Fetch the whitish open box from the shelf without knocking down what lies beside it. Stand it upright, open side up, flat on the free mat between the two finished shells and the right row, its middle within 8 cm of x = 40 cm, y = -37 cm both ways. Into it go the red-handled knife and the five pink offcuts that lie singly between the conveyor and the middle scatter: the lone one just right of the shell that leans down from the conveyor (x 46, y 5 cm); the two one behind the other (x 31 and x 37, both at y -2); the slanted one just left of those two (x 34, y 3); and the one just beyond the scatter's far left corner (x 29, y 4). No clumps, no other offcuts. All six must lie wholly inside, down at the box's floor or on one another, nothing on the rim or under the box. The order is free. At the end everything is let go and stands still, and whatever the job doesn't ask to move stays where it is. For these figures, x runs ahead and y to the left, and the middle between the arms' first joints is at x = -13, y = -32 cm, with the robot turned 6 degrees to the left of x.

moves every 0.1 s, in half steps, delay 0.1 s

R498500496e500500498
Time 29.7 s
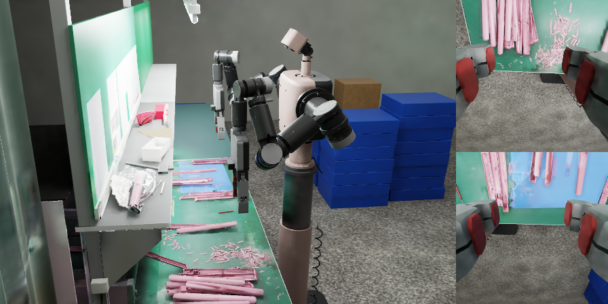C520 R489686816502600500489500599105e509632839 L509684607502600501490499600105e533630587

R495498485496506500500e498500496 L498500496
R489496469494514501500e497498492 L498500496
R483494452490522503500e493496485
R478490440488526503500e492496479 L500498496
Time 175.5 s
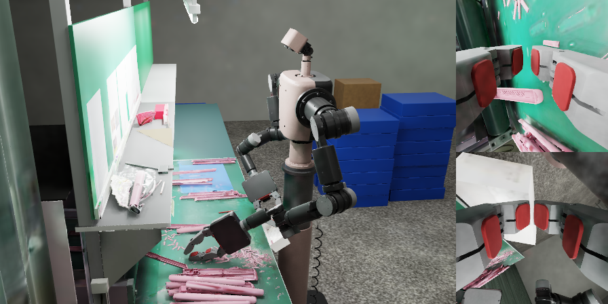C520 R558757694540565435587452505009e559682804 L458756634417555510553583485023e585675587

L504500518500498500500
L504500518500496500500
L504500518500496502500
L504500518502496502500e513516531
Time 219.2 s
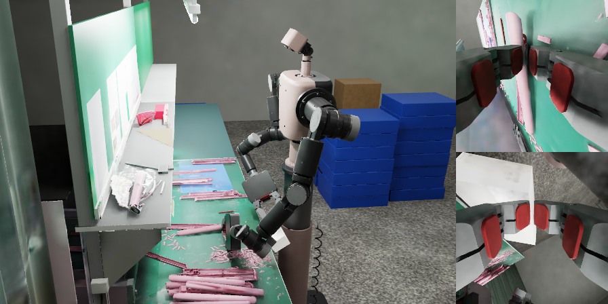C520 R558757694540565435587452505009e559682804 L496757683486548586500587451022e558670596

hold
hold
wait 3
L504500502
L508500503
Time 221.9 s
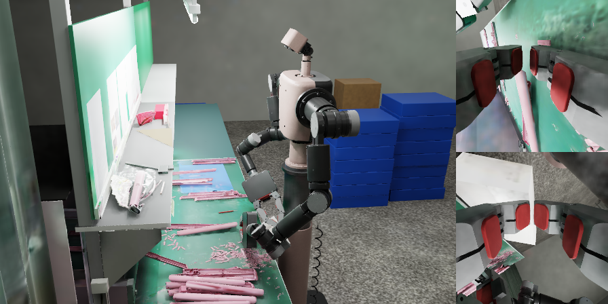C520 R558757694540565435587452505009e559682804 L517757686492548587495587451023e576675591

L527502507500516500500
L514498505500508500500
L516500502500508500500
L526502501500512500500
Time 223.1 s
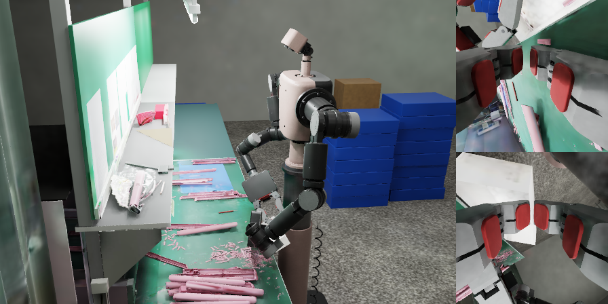C520 R558757694540565435587452505009e559682804 L533756687512548587483587454023e570673590

L527502495
L525502494
L525500494
L529502495
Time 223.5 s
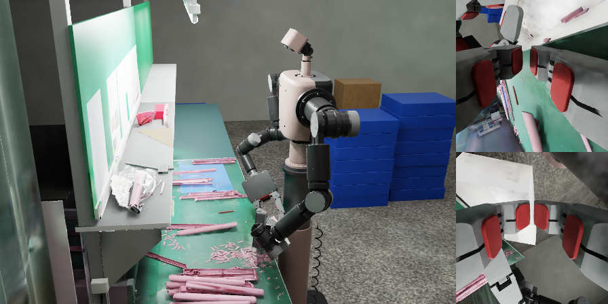C520 R558757694540565435587452505009e559682804 L537756686512548587483587454023e574674589

L529500495
L520500496
L506490499
L500478500
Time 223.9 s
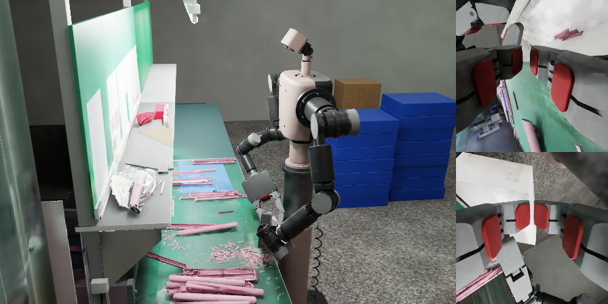C520 R558757694540565435587452505009e559682804 L543757685512548587483587454022e579674587

L498474500
L500474500
L500472500
L498472498
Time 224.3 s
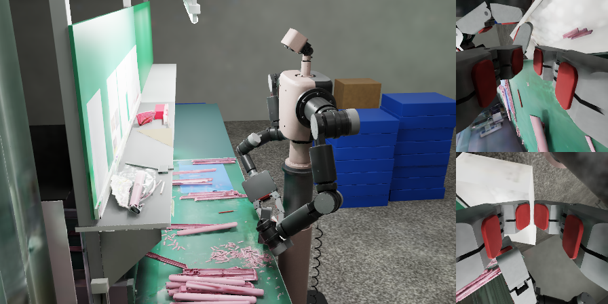C520 R558757694540565435587452505009e559682804 L542751685512548587484587454023e581672584

L498474498
L498476500
L496476500
L492474499
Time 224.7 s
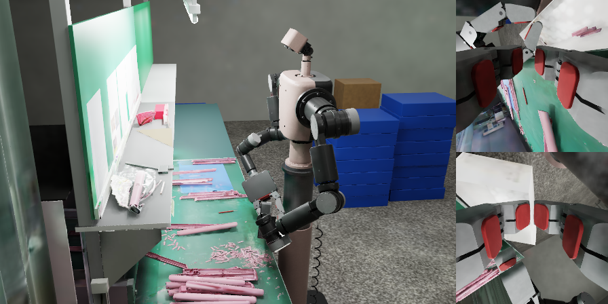C520 R558757694540565435587452505009e559682804 L542745685512548587484587454024e582671581

L492474499
L492474499
L490476501
L490476499
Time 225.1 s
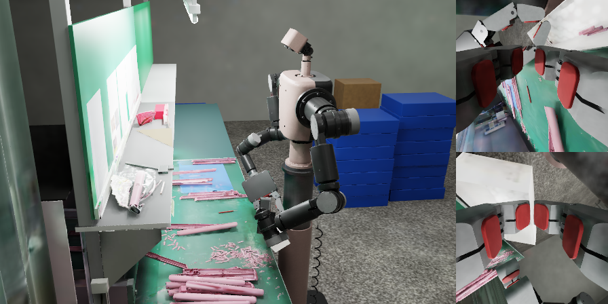C520 R558757694540565435587452505009e559682804 L541741685513549587484587453024e582670580

L492474499
L492474499
L492482499
L496494500
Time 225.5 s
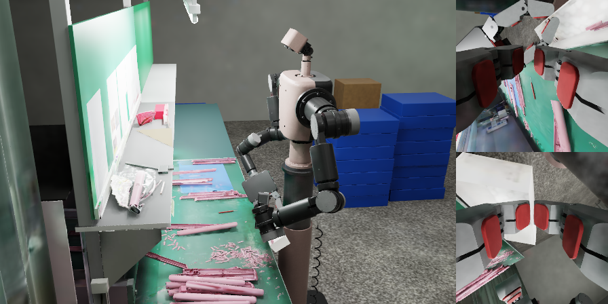C520 R558757694540565435587452505009e559682804 L539735685513549587484587453023e581668578

hold
hold
hold
hold
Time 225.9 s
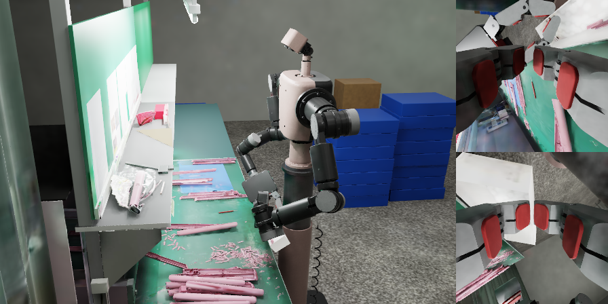C520 R558757694540565435587452505009e559682804 L539734685513549587484587453023e581668578

hold
hold
hold
hold
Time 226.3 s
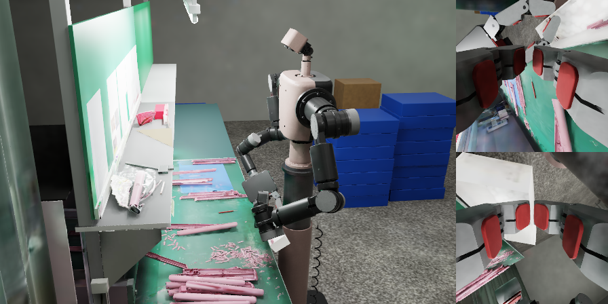C520 R558757694540565435587452505009e559682804 L539734685513549587484587453022e581668578

hold
hold
hold
hold
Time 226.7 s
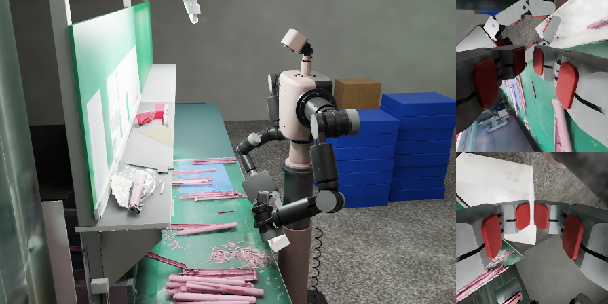C520 R558757694540565435587452505009e559682804 L539734685513549587484587453021e581668578

hold
hold
hold
hold
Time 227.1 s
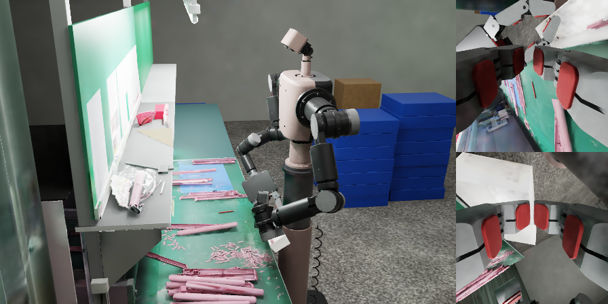C520 R558757694540565435587452505009e559682804 L539734685513549587484587453021e581668578

hold
hold
hold
hold
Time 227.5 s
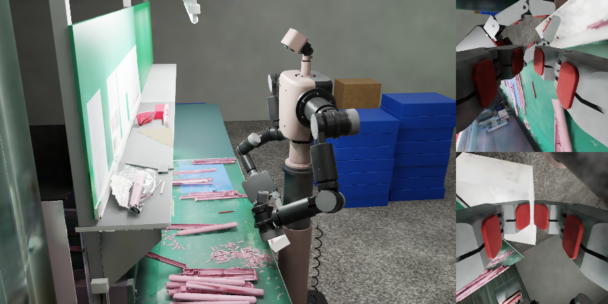C520 R558757694540565435587452505009e559682804 L539734685513549587484587453022e581668578

hold
hold
hold
hold
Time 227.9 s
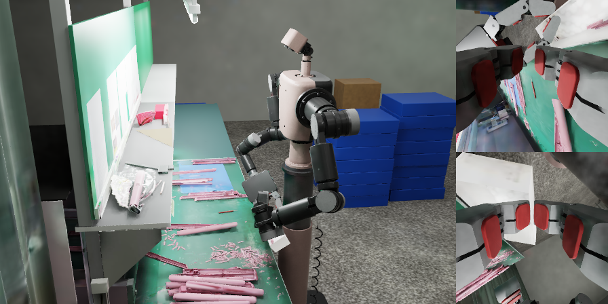C520 R558757694540565435587452505009e559682804 L539734685513549587484587453023e581668578

hold
hold
hold
hold
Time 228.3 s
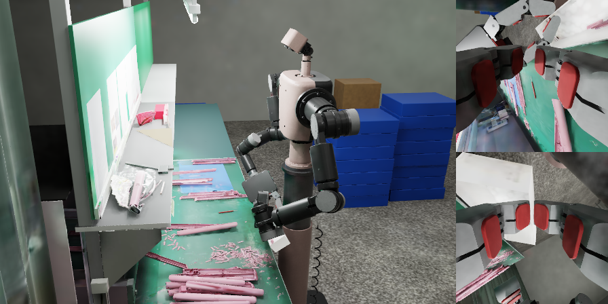C520 R558757694540565435587452505009e559682804 L539734685513549587484587453024e581668578

hold
hold
hold
hold
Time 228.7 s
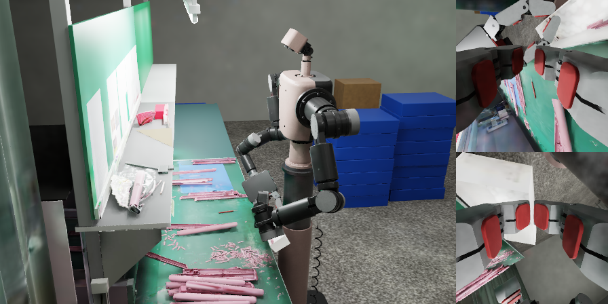C520 R558757694540565435587452505009e559682804 L539734685513549587484587453024e581668578

hold
hold
hold
hold
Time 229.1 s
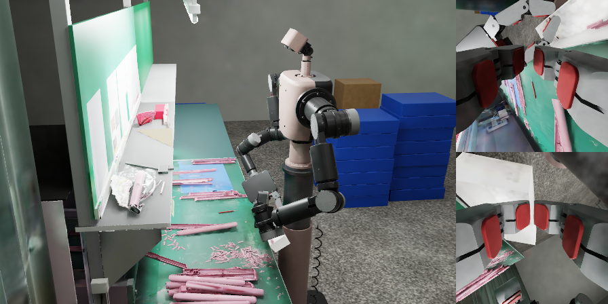C520 R558757694540565435587452505009e559682804 L539734685513549587484587453023e581668578

hold
hold
hold
hold
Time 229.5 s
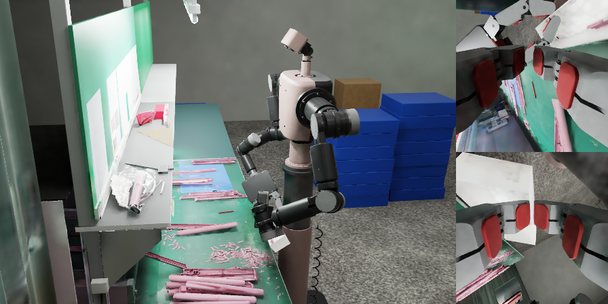C520 R558757694540565435587452505009e559682804 L539734685513549587484587453022e581668578

hold
hold
hold
hold
